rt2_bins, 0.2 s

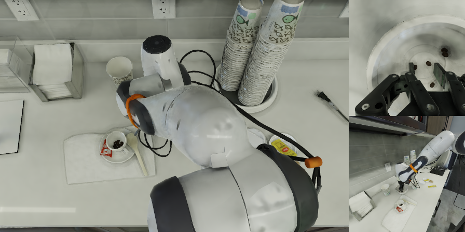R 657 271 14, 1 -1 -100, -62 79 -1, 39. Camera 204 157 893, 44 7 -89, 14 -99 -1

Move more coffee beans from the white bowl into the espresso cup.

0 128 128 128 128 128 128 154
